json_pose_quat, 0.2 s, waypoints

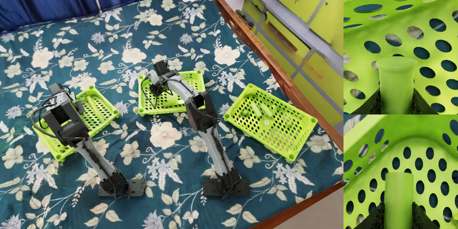R 504 104 44, 30 47 -83, 76 -65 -9, 26. L 374 502 22, 24 13 -96, 43 -90 -2, 26. Camera -154 -15 966, 48 2 -88, 0 -100 -2
{"right": {"position": [0.504, 0.104, 0.044], "rotation": [0.159, -0.874, -0.390, -0.244], "gripper": 0.026}, "left": {"position": [0.374, 0.502, 0.022], "rotation": [0.037, -0.967, -0.217, -0.130], "gripper": 0.026}}

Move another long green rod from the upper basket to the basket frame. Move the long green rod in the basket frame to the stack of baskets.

{"right": {"position": [0.489, 0.073, 0.141], "rotation": [0.154, -0.869, -0.396, -0.255], "gripper": 0.000}, "left": {"position": [0.380, 0.491, 0.117], "rotation": [0.042, -0.963, -0.217, -0.154], "gripper": 0.000}}
